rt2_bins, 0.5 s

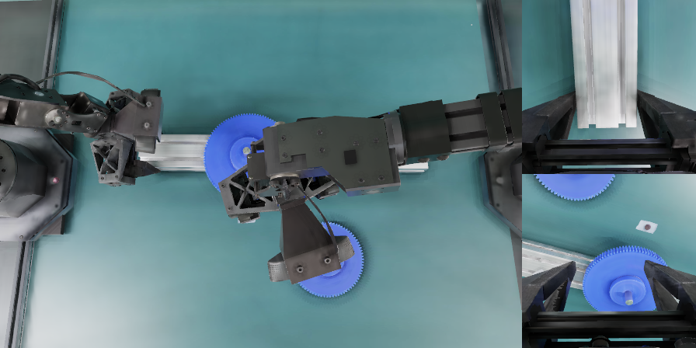R -38 -11 120, 1 0 -100, -30 95 0, 73. L 58 212 24, -1 -39 -92, -100 2 1, 60. Camera -140 -4 682, 23 4 -97, 0 -100 -4

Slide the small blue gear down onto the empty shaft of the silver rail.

0 89 99 109 126 128 130 2 128 128 128 128 128 128 187
